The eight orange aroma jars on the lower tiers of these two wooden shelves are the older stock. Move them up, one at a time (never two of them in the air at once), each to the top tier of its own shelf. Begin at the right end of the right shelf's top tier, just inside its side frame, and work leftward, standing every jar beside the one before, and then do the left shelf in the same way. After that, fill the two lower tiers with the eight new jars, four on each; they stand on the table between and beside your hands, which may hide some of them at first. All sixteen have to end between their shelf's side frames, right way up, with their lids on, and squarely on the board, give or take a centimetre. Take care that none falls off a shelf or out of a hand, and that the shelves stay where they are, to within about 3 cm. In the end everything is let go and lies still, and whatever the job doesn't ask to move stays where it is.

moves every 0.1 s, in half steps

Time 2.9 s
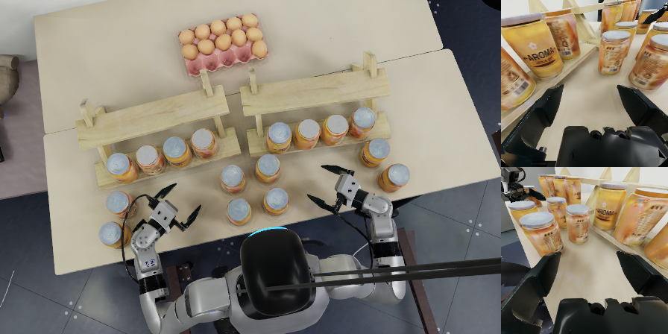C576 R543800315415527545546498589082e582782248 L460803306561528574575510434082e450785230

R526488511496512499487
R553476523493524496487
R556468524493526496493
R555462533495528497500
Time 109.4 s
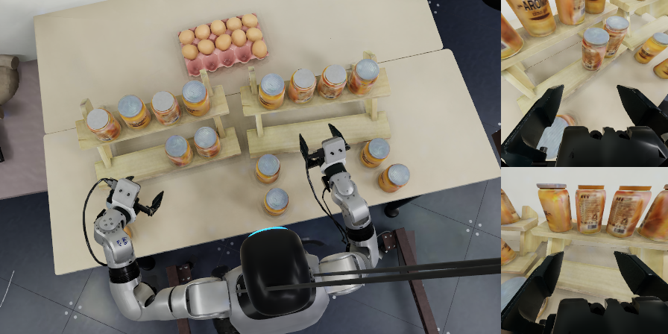C576 R541780343466518592594501535075e570790267 L437784309539556573589498454081e437771240

L457492438502474502500
L456494436500474502500
L458496436498474502500
L458500434497474504500
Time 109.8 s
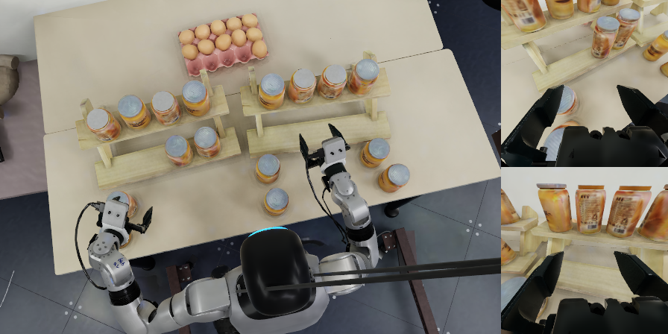C576 R541780343466518592594501535075e570790267 L430784297525557578596498471081e440773229

L455504432497474504500
L454506434497474504500
L452508433497474504500
L454512434495474503500
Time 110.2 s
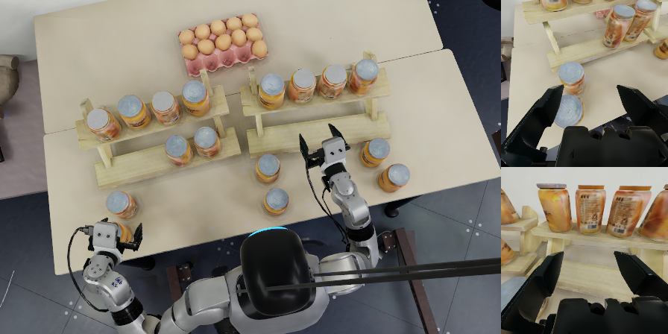C576 R541780343466518592594501535075e570790267 L423786285513558581599498485081e444774221

L458514436495476503500
L470508457495484503500
L475510464495488503500
L476514465495492503500
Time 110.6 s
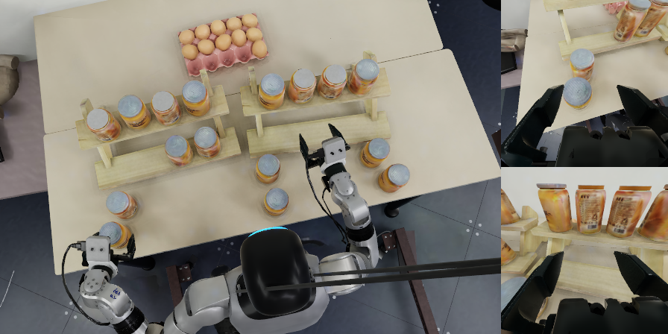C576 R541780343466518592594501535075e570790267 L419787279506558581600498494081e446774217

L477518463496492501500
L478514467496494501500
L481512472496494501500
L485512474496494501500
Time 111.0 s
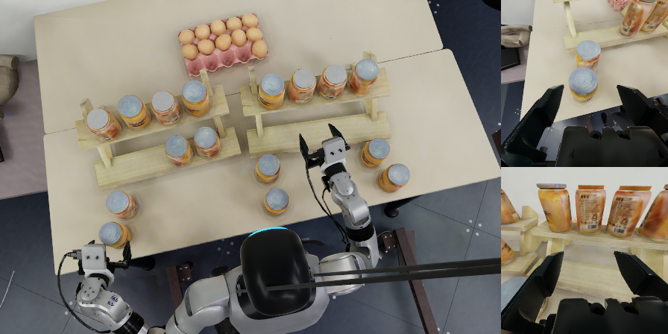C576 R541780343466518592594501535075e570790267 L415790274503559581600498497081e448774215

L487510475496494501500
L489510475496496501500
L489510475496496501500
L488510477496496501500
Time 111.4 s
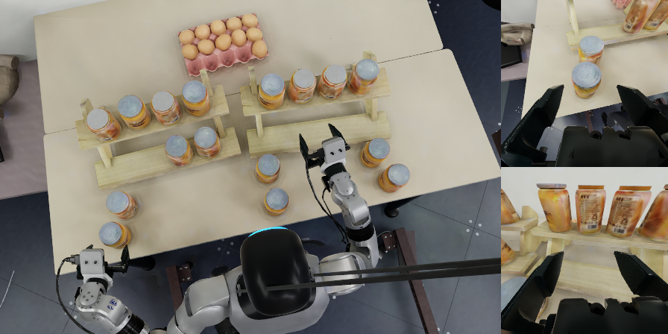C576 R541780343466518592594501535075e570790267 L414791272502559581600499499081e449775214

L491506482496496501500
L495504487
L496504489
L496504489
